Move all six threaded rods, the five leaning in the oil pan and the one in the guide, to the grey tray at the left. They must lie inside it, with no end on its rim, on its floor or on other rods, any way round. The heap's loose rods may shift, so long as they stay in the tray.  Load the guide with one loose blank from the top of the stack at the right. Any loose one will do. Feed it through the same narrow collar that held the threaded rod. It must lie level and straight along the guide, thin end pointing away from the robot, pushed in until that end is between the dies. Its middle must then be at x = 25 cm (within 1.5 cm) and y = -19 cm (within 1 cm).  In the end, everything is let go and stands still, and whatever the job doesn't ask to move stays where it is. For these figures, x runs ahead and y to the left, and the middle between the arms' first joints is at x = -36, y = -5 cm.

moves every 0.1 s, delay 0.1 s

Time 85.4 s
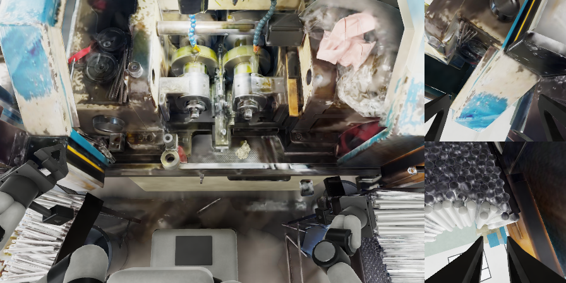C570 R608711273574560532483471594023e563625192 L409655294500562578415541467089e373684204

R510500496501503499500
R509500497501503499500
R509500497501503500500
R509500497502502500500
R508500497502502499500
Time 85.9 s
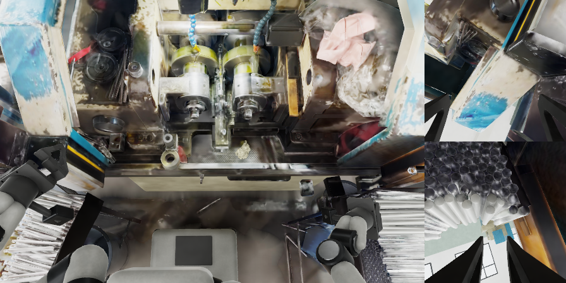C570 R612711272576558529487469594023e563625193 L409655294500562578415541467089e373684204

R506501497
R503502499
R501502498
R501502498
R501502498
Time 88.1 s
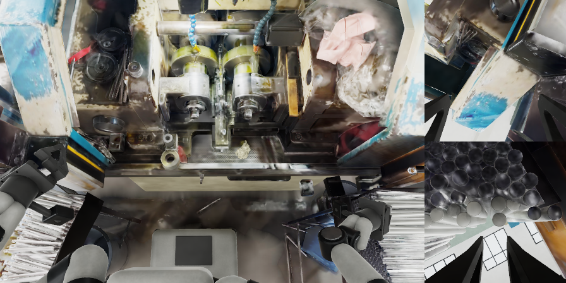C570 R624717272584547526500453588023e570629211 L409655294500562578415541467089e373684204

R505511504
R504510503
R503508504
R502505504
R501504502
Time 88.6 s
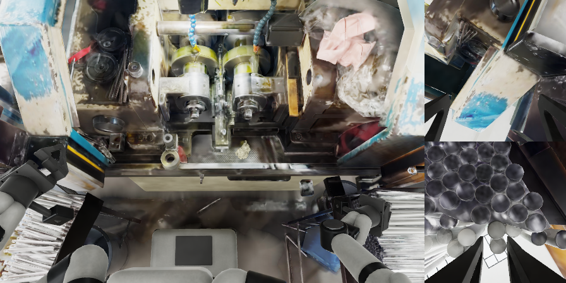C570 R626721274585547526499452588023e572631217 L409655294500562578415541467089e373684204

R501502501500501500477
R500502500500501501477
R499501500500500500490
R500501500500500500489
R500501500500500500489
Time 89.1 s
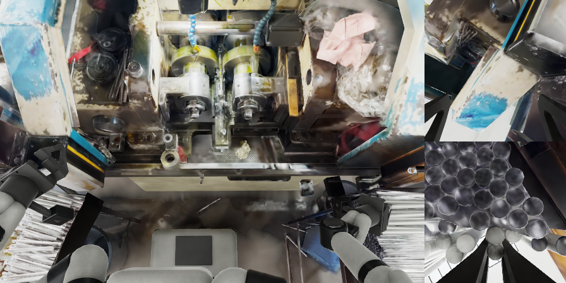C570 R627721274585546526500452588012e572632218 L409655294500562578415541467089e373684204

R499499500
R499498500
R499493500
R498489500
R496483501
R495481500
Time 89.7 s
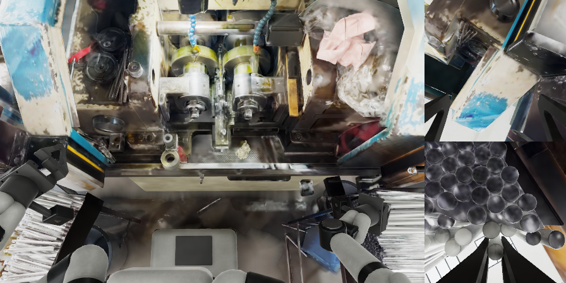C570 R625719274585547526499453588012e572631216 L409655294500562578415541467089e373684204

R493481500
R492482499
R495486499
R498490499
R500494498
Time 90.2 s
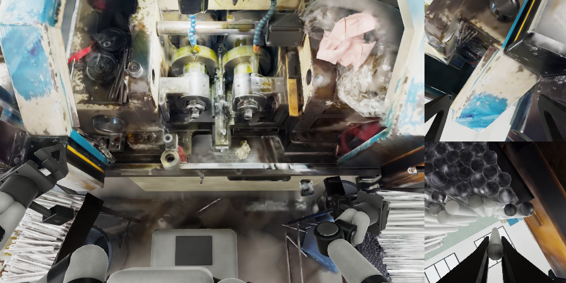C570 R621713275584547526499452588012e570628210 L409655294500562578415541467089e373684204

R500496498
R501497498
R501497499
R501497499
R501497499
R501497499
R502497499
R502498499
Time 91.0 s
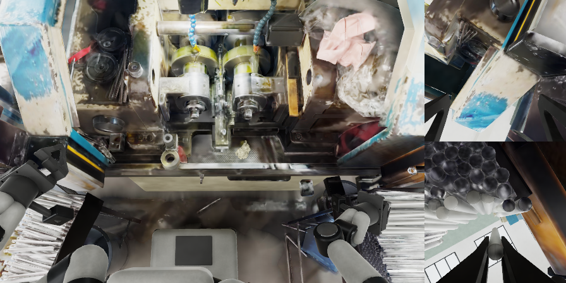C570 R621712274585547526500452588012e569628209 L409655294500562578415541467089e373684204

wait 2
R495499500499499500490
R489499500498499500490
R476499501496498500490
R467498503494497500490
R473498504496497500490
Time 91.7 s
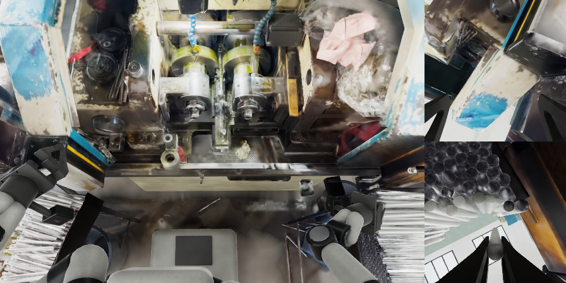C570 R615712274584548525498457590012e569628207 L409655294500562578415541467089e373684204

R474497505496497500490
R470497504495496499490
R460499507494495500490
R476499506497497500490
R477498507497496500490
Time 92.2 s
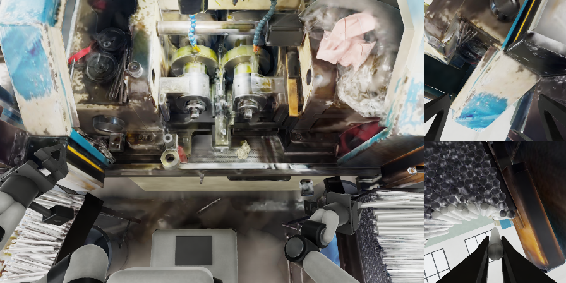C570 R600712274583550524493466594012e569628206 L409655294500562578415541467089e373684204

R470497507495494499490
R462499507493492500490
R462498511493490499490
R463497511493489498490
R464499509493490499490
